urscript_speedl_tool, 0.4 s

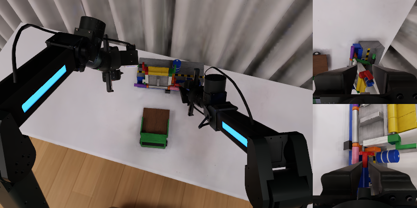R 93 682 362, -45 59 67, 8 -72 69, 10. L -119 587 378, 33 88 34, -9 -33 94, 27. Camera 763, 0 92 39, 100 0 0

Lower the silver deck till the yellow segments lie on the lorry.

speedl(in_tool([-0.005, -0.003, 0.000, 0.01, -0.02, 0.01]), a=5) # right
rq_move(255) # right
speedl(in_tool([-0.050, 0.053, 0.054, 0.19, -0.05, 0.18]), a=5) # left
rq_move(170) # left
